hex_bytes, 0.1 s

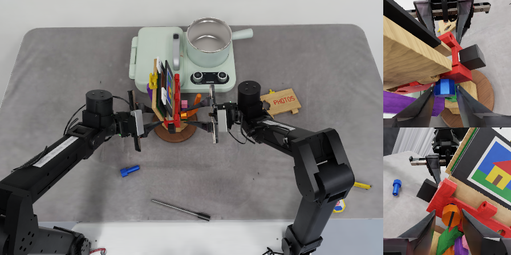R -9 725 371, -99 14 -3, -9 -52 85, 32. L -93 729 370, 81 45 39, 8 56 -82, 24. Camera 873, 0 91 42, 100 0 0

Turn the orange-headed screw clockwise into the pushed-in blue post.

7FD7FE800800800800A53800800800800800800CB2
